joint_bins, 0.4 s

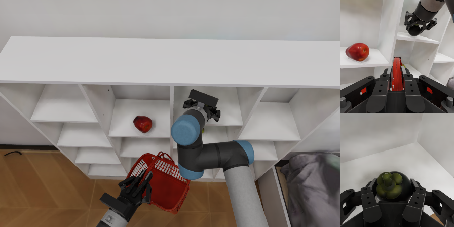R joints -172 -87 87 -138 -115 21, 641 -133 274, 72 -33 -61, -42 -91 0, 55. L joints -244 -130 148 -189 -55 -17, 384 85 203, 87 -48 -12, -45 -87 20, 14. Camera 155 -7 971, 54 1 -84, 2 -100 0

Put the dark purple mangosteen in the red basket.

135 115 106 187 126 160 46 128 128 128 128 128 128 0
